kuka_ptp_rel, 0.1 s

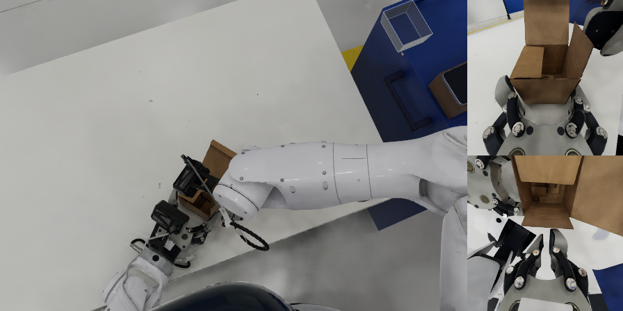R joints -7 -53 -8 -99 -7 30 64, 362 -117 97, 2 7 -100, 56 -83 -5, 11. L joints 60 -77 -37 -56 77 -16 24, 418 -58 41, 53 -83 -17, -84 -54 0, 97. Camera 203 -40 1126, 25 -11 -96, -42 -91 0

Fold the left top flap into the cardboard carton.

R: PTP_REL {A1 0.18, A2 -2.09, A3 0.34, A4 2.98, A5 0.26, A6 -0.95, A7 0.26}
R: GRIP(11.0)
L: GRIP(88.0)
